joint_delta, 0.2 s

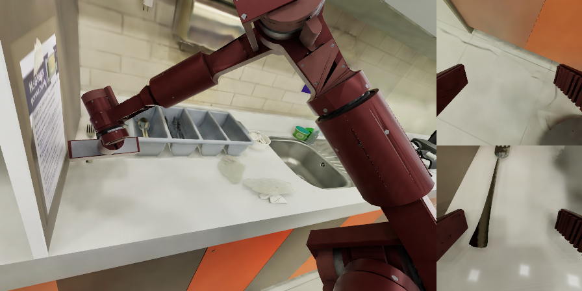R joints 56 101 -67 -79 91 36 107, 755 -268 17, 68 -19 -71, -26 -96 1, 92. L joints 74 89 -77 -82 10 45 -16, 483 390 -438, 53 -1 -85, -3 -100 0, 92. Base. Head -49 40. Camera 206 -33 491, 45 -73 -51, -70 -65 30

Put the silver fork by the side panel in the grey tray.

R498494505495489502507499 B500500500
